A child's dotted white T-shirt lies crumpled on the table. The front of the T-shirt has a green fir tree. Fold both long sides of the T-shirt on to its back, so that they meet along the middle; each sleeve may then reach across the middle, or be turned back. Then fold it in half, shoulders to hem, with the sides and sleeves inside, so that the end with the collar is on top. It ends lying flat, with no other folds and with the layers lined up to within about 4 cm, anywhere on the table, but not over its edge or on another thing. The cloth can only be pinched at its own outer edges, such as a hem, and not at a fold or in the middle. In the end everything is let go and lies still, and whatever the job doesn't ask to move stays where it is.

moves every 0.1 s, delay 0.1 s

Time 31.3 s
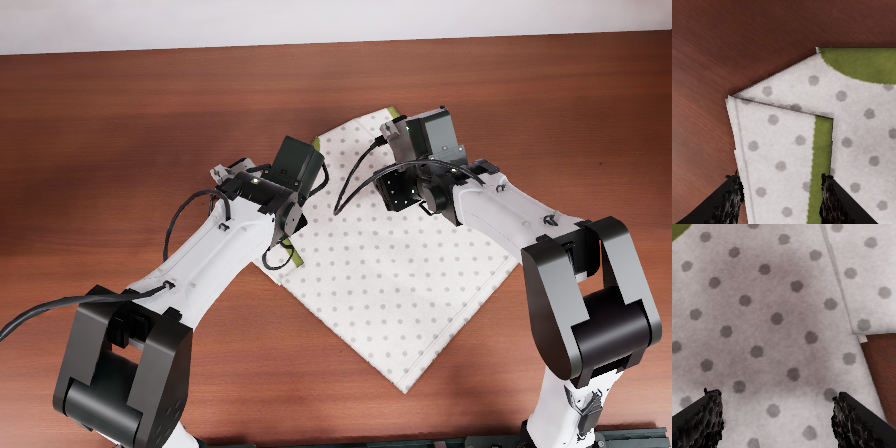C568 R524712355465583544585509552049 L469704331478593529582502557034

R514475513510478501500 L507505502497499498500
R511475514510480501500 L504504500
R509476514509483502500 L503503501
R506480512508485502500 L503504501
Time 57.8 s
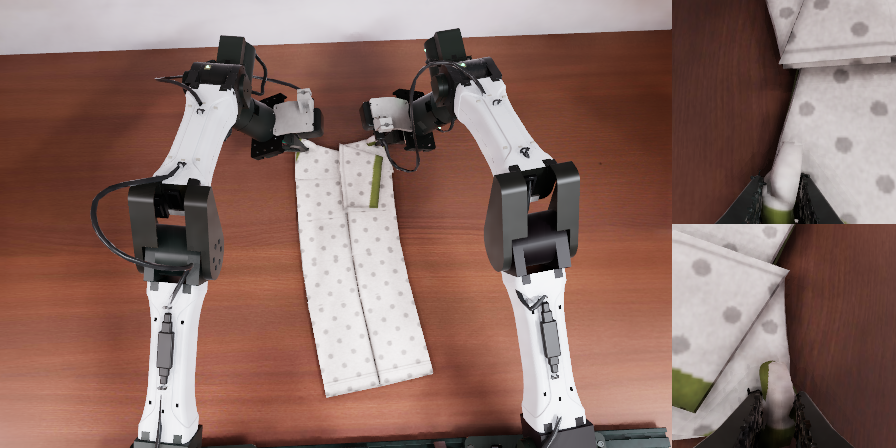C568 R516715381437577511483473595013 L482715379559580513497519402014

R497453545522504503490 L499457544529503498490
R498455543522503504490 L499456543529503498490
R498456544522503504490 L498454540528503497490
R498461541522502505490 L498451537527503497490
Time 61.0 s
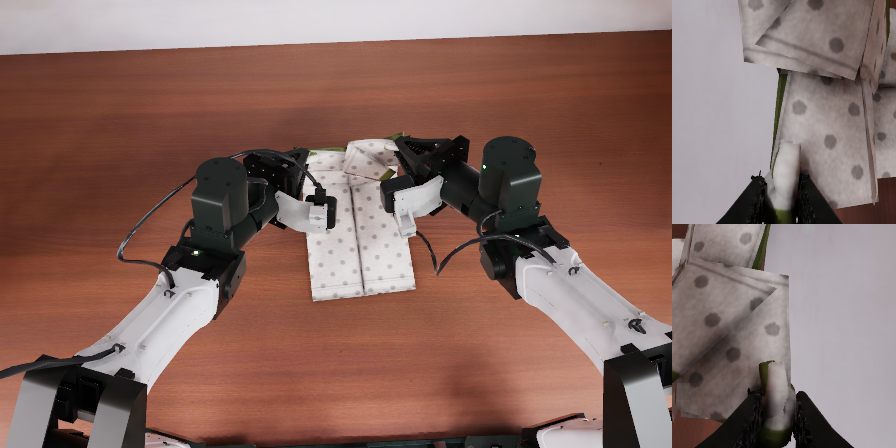C568 R521672349436529571493405532012 L485676347551533580494594466013

R498505465507500502490 L504492463509500498490
R499509465505501501490 L504496463508499497490
R499512467503501501490 L504499465507499497490
R499512472502501502490 L502500470506499497490
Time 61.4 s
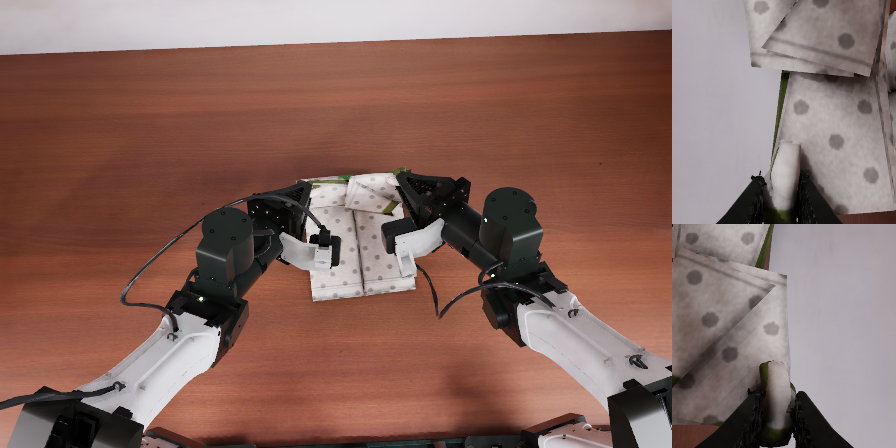C568 R521678336436525572493404527012 L487682334550529582493595470013

R499515475 L502504473505499497490
R498518476500501502490 L503506475505499496490
R498515481 L503504481504499496490
R498518482497502503490 L503509482502498496490
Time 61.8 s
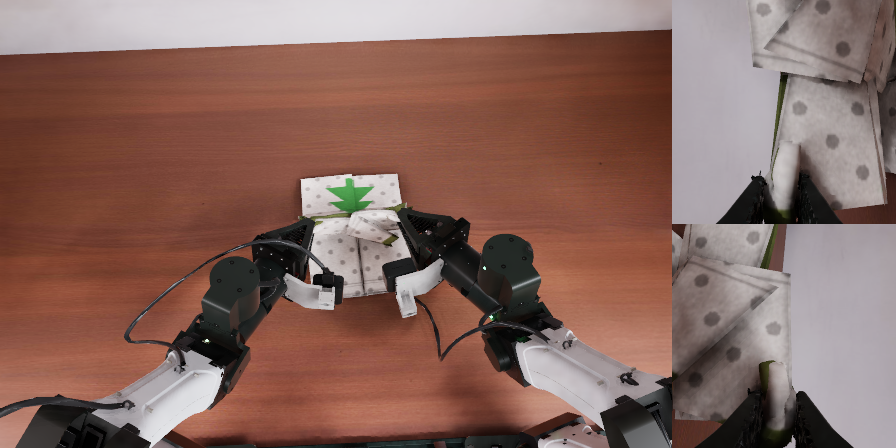C568 R522686326436526573492404527012 L487689325550527582493596472013

R498521481496502503490 L503515481500498496490
R498522485495502503490 L503514484499499497490
R498523487493502502490 L502514487497499496490
R498520490493502503490 L503510490498499495490
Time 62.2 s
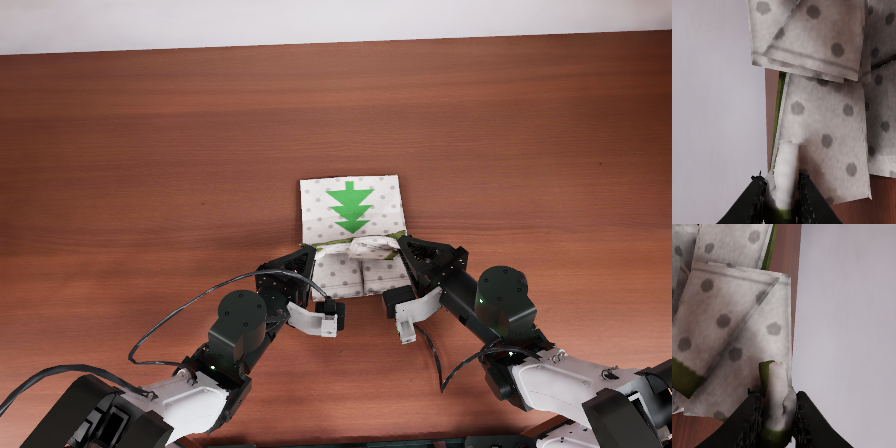C568 R522694320437527573493405529012 L487697318548529583494595470013

R497519490493501503490 L504510490497499495490
R497517492493501503490 L505508492497499496490
R497514493493501503490 L505504495498499495490
R496513494493501502490 L504502498499499495490
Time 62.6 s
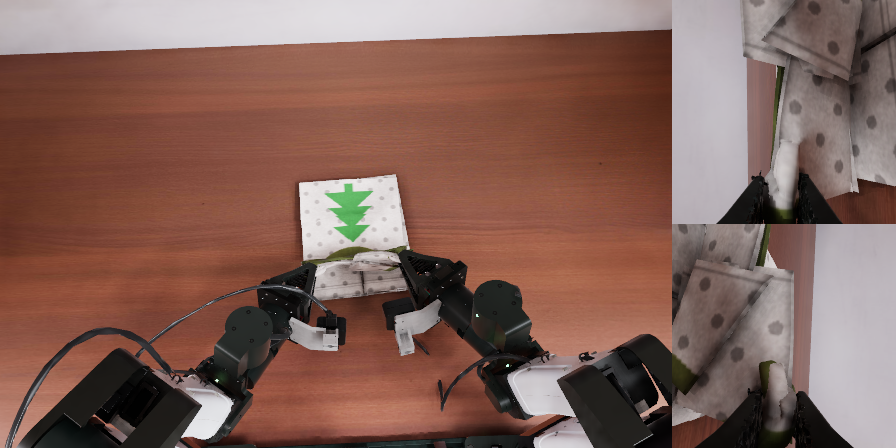C568 R523700317439531573494406534012 L487703314547533582496594465013

R495511495494501502490 L504501499499499495490
R496511495495500502490 L505500498499499496490
R497510496495500502490 L505497499500500496490
R497512495494500501490 L505498499499500496490
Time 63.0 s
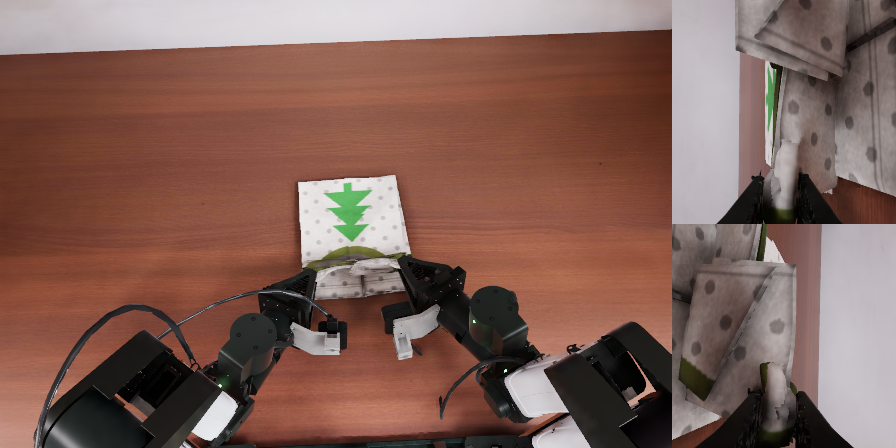C568 R523701316439531573496407536012 L487705313545533583498593464013

R497513494494500501490 L505500499499501496490
R496515493494499501490 L505502498498501496490
R496514494493499500490 L505501498498501497490
R496513495493499500490 L506499499499502497490
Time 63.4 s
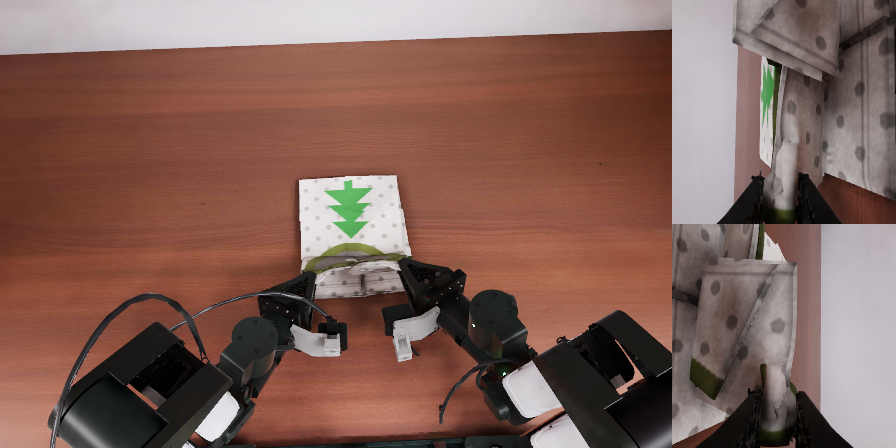C568 R523703315440531573497407537012 L487707312544534583499593462013

R496509496495499500490 L506496500500502497490
R497508497495499501490 L506495501500502497490
R497508497495499501490 L507494501501503497490
R497507497496499501490 L507493501501503497490
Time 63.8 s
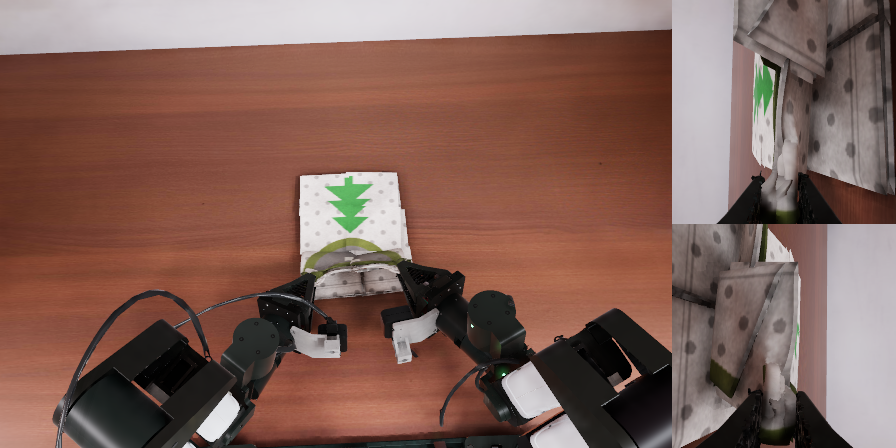C568 R523703315439533573496408538012 L487708312544535583500592461013

R497507498496499500490 L506493501501502498490
R498505499497499500490 L506493501501502498490
R498503500 L507493502502503497490
R498501500 L507493502502503497490
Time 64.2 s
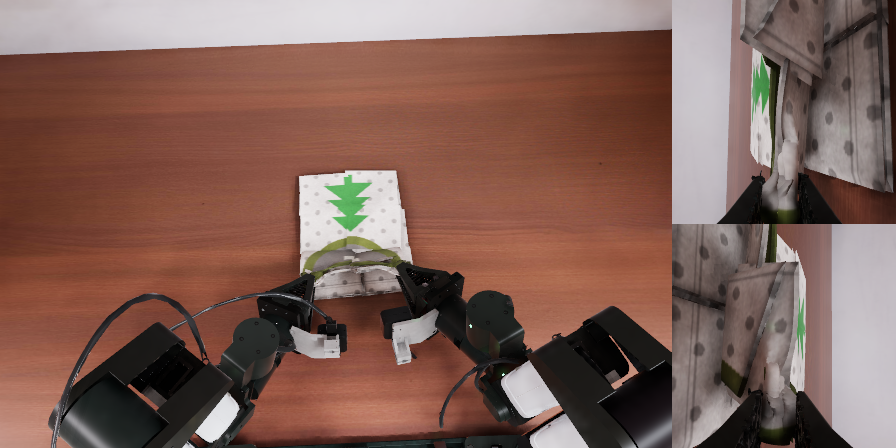C568 R523705314439534572496409540012 L486707312544535583500592461013

R498500500 L506495501501502498490
R498498501 L504498501
R498497501 L503498501
R498496502 L502497500
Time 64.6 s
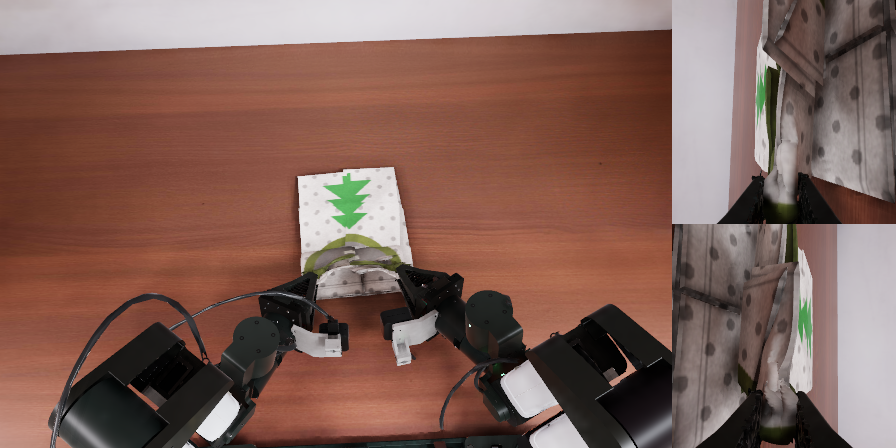C568 R523706314439536571496409542012 L487707312545534582501592461012

R498497502 L502497500
R498496502 L502497500
R498497501 L501498500
R498497501 L501498501
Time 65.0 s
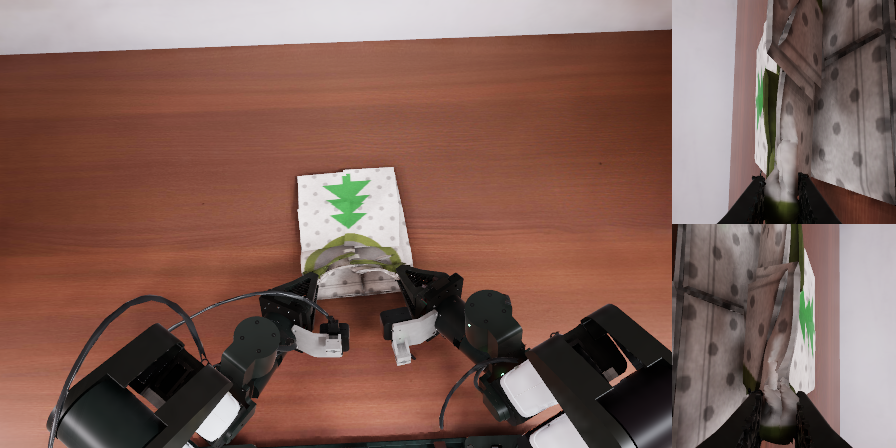C568 R523706314439536571496410542012 L488707312546534582501592461012

R498497501
R498497501
R499497501
R499497501 L498501501
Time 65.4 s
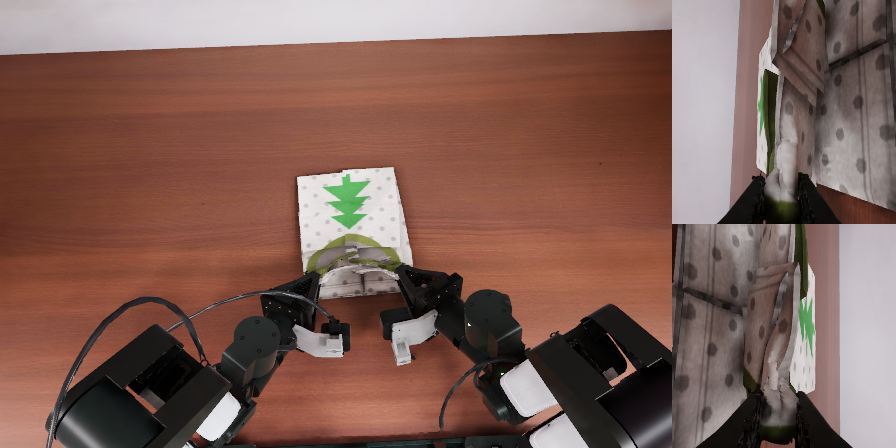C568 R522706314439536571496410542012 L489706312547533582501592462012

R499497501 L498501501
R499498501 L498501501
R500498501 L498501501
R500498501 L498501501
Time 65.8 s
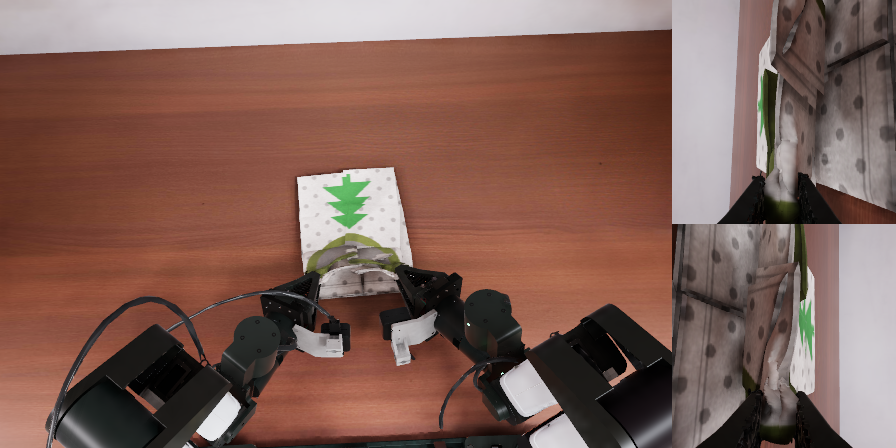C568 R522706314439536570496409542012 L489706312547533582501592462012

R500498501 L498501500
R500498501
L498501500
hold
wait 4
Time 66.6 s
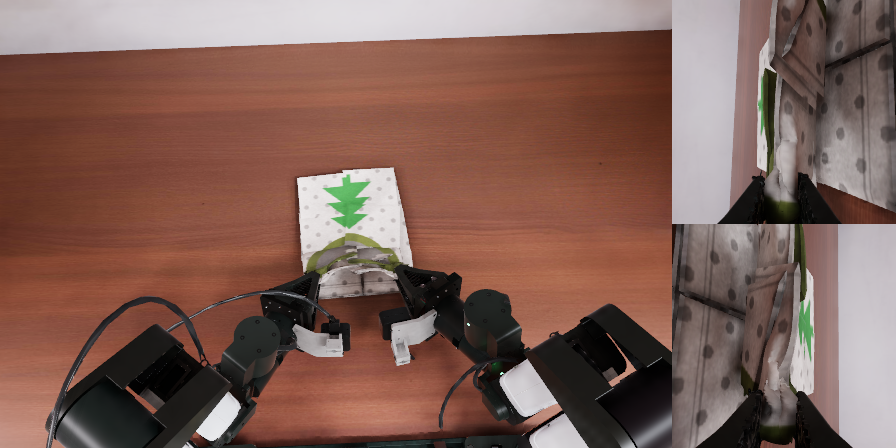C568 R522706314438536570496409542012 L488706312546533582501592462012

hold
hold
hold
hold
